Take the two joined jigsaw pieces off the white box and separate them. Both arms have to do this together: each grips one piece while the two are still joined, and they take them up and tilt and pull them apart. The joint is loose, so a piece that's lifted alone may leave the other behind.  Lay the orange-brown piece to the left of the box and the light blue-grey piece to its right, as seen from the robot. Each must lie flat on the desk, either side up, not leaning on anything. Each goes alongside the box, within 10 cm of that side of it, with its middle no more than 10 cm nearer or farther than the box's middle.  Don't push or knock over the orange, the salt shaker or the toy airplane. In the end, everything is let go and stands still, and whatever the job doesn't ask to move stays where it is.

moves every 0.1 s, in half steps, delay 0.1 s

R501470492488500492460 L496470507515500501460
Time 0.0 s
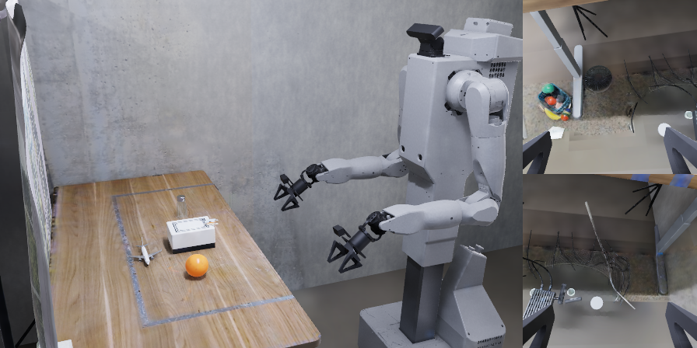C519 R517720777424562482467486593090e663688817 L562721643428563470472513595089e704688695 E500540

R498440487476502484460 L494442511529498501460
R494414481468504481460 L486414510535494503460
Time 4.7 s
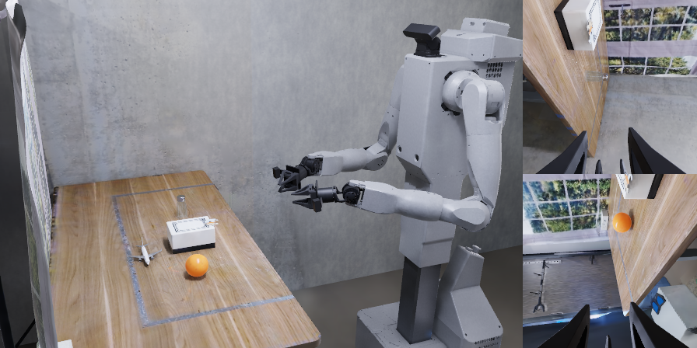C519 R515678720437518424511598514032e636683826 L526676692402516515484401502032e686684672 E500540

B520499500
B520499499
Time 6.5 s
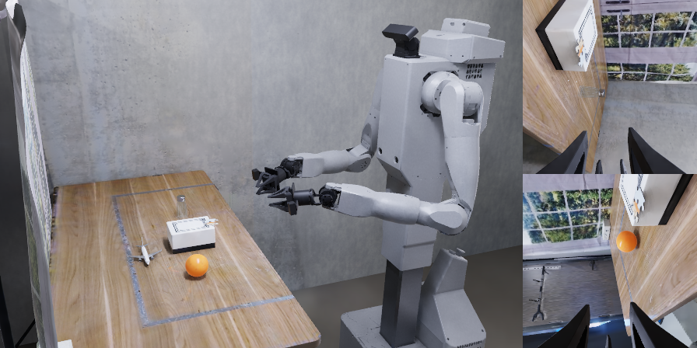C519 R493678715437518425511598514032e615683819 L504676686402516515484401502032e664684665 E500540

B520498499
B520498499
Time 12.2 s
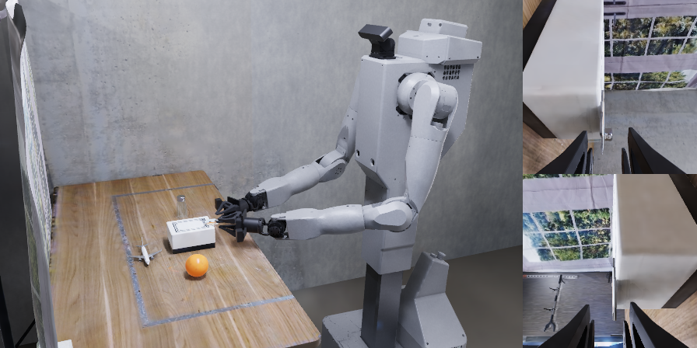C519 R455699696434500425500600501032e582682794 L458699686401499516500400499032e619682671 E500540

R491506489 L484506503
R490502486 L484502505
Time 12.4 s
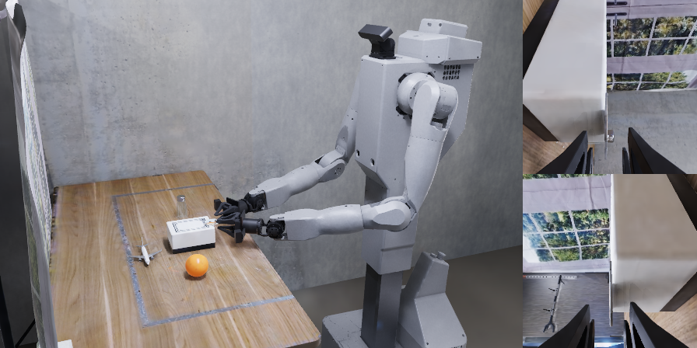C519 R454700695433501425500600501032e581682793 L456700686401500516500400499032e617682672 E500540

R493500489 L488500505
R492498491 L490500505
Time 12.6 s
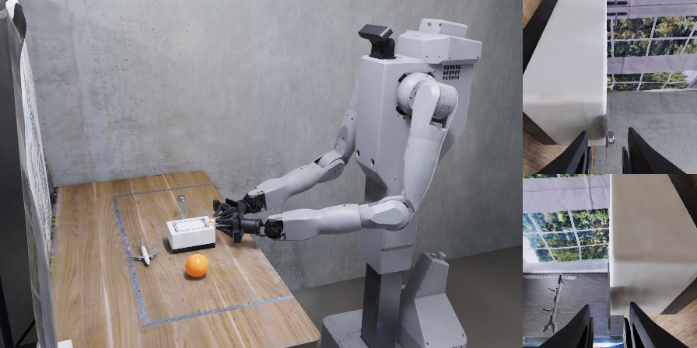C519 R453700694434501425500600501032e580681792 L455699686401500516500400499032e616681672 E500540

R492500491 L488502505
R494500494500500500469 L492502504498500499468
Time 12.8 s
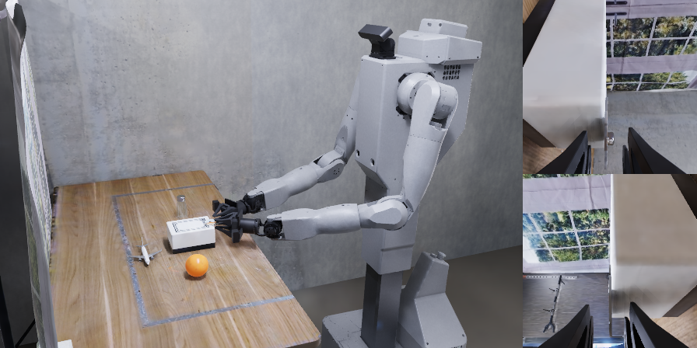C519 R452700693433501425500600501032e579681791 L454700687401500516500400499032e615681672 E500540

R497498495500498500469 L495500503497500501468
R501498498500500500484 L500502500500500500484
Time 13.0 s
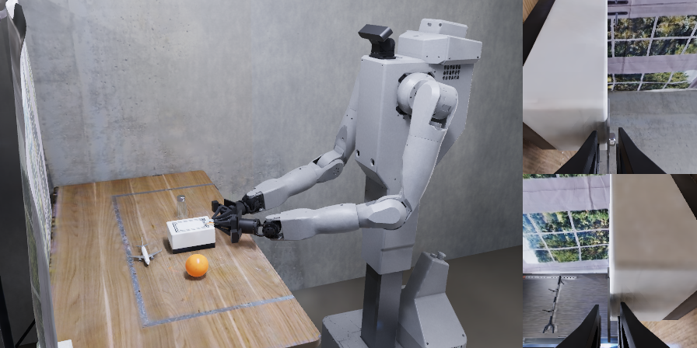C519 R452700693434500425500600501002e579681790 L454700687401499517501400500001e614681672 E500540

hold
hold
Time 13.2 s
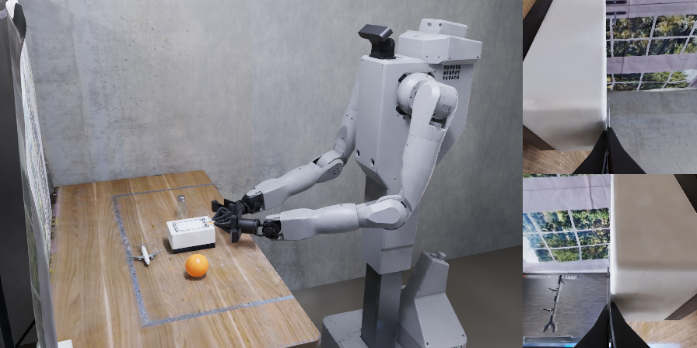C519 R452699692434500425500600501002e579681790 L453700687401499517501400500001e614681672 E500540

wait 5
R500494500 L500494500
R499488502 L500488500
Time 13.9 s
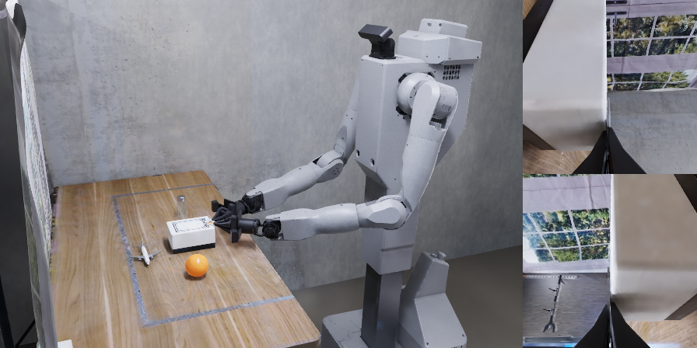C519 R452699692434500425500600501002e579681790 L453700687401500517500400500001e614681672 E500540

R499478504 L501480498
R499468504 L503468499
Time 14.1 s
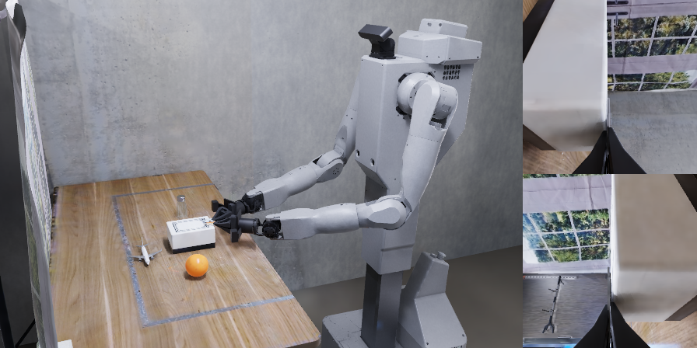C519 R452698692433501426500600501002e579681790 L453698687401501516500400500001e615681672 E500540

R501464504 L504460501
R505466506 L504462501
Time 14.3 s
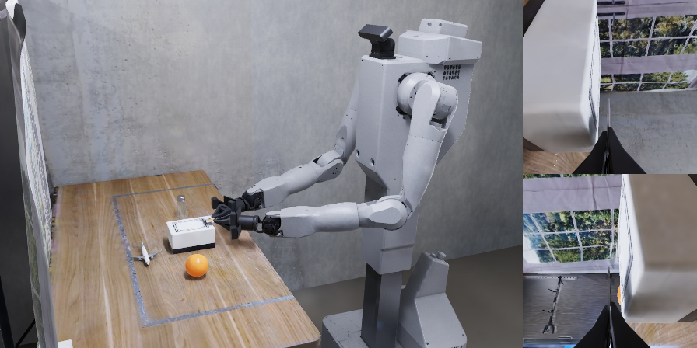C519 R452694692433501425499600501002e579681791 L453694686401500516500400501001e615681671 E500540

R506470508 L505472504
R506472508 L505480504497500501499
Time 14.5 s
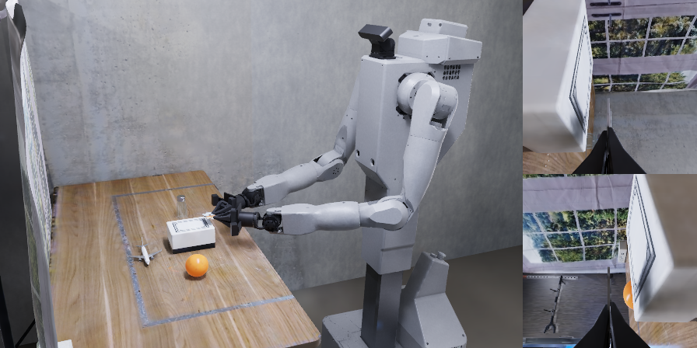C519 R452691692433501426499600501002e579681792 L454691686401500516500400501001e616681671 E500540

R506474508504498501500 L506490502496500499499
R503476511 L508496502
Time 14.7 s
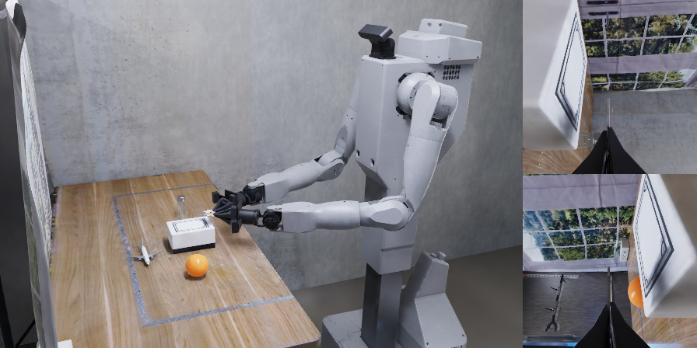C519 R453688691434501425500600502002e580681792 L454689687401500516500400501001e616681671 E500540

R501476511509500505500 L508498500490502497499
R500480515513500506500 L509500499485502495499
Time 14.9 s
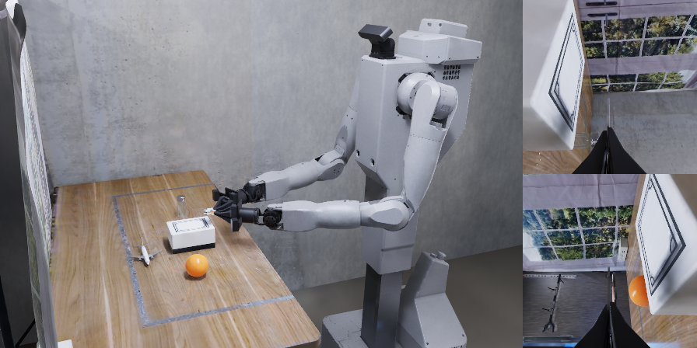C519 R454685691434502425499600503002e580681793 L454689688401501517499400503001e617681670 E500540

R490488531520500508500 L510494480479500493499
R488494538524500510500 L512490468477500493499
